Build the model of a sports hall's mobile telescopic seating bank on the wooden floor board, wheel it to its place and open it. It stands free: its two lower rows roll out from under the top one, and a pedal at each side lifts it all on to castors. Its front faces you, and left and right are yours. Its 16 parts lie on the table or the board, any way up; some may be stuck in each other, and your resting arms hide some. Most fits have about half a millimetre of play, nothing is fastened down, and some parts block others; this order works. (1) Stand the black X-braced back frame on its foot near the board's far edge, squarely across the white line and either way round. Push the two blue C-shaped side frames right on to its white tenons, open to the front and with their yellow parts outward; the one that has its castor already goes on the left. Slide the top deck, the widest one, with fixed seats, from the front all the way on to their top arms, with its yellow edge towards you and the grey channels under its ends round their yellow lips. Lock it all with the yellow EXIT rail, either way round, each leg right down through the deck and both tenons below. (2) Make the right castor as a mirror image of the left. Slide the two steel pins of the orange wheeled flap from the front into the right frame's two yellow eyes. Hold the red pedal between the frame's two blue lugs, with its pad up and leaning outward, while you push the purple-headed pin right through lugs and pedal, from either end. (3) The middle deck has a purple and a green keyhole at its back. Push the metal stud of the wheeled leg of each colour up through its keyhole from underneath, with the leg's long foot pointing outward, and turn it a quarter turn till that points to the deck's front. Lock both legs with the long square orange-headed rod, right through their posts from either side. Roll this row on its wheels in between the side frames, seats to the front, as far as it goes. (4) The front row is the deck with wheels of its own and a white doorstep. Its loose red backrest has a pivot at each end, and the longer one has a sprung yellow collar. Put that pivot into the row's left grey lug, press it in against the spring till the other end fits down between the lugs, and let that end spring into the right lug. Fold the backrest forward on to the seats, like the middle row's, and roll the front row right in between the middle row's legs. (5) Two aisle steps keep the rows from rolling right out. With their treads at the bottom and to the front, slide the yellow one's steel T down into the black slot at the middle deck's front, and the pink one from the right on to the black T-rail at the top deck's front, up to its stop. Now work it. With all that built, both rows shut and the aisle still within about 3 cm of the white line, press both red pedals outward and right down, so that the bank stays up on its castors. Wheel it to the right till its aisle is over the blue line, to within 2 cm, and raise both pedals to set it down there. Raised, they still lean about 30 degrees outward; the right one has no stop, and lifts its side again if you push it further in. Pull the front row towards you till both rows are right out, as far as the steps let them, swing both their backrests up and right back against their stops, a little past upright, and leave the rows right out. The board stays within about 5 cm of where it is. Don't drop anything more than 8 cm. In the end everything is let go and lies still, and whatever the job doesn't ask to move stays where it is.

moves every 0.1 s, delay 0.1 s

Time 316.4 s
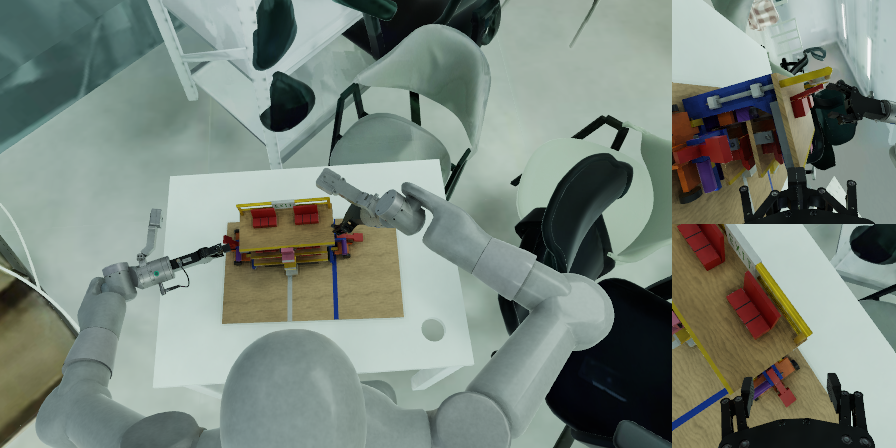C567 R502772372457581540550484585069e595710300 L435786357592514537522404480000e383740264

R485506492505516506500 L499492505510511511500
R484508491505515507500 L500493503510511511500
R481507492505515507500 L500493504510511512500
R482509492504516507500 L499494503510511512500
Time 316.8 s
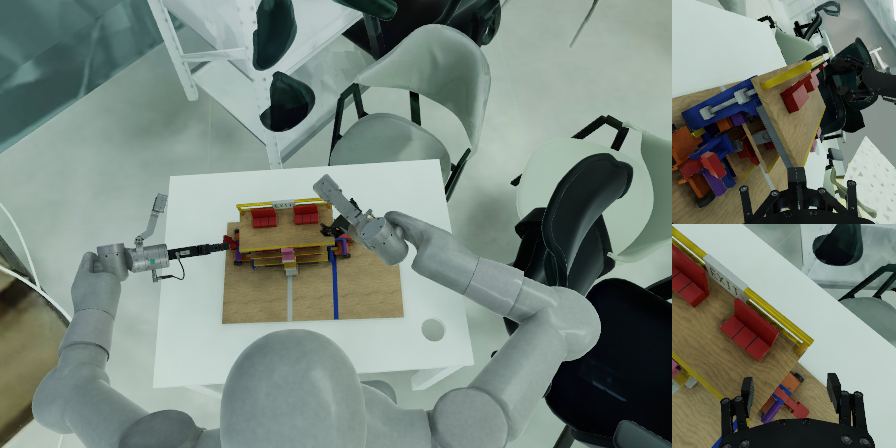C567 R497772371463573558571482568069e593720298 L434785357594526524534413463000e383735271

R480507492505515507500 L500493504511511512500
R481508491505515507500 L500495503510511512500
R481508491504515507500 L501494503510512512500
R481508492504516507500 L501495503510512512500
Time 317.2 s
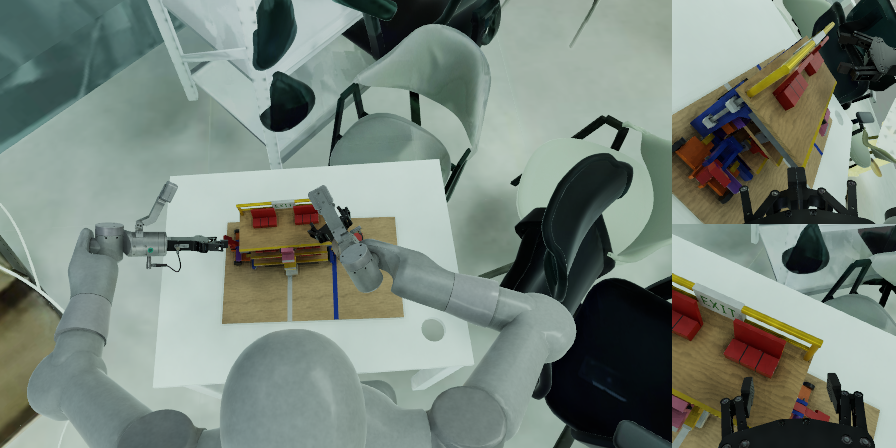C567 R492774370472564572587484548069e587731298 L434784358590541513541427446000e383729276

R481506493505516507500 L501494504510512511500
R481508492505515507500 L501495504510512511500e501480512
R481509492505515507500 L501496504510511512500e500480511
R481509492504516507500 L499498504510511513500
